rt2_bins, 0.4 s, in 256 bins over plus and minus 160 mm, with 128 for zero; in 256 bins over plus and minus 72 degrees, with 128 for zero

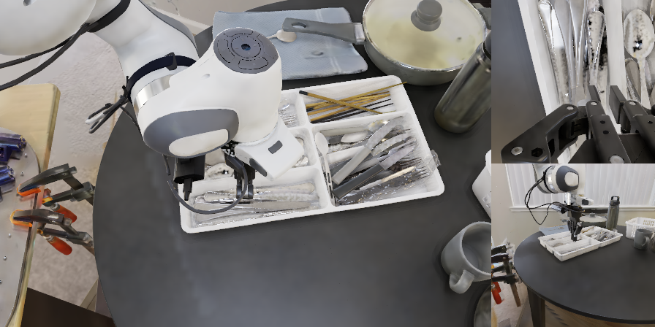R 524 65 84, -2 -1 -100, 7 100 -1, 17. Camera 517 -243 766, 1 45 -89, 100 -6 -2

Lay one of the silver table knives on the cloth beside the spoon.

0 127 128 127 128 128 128 203
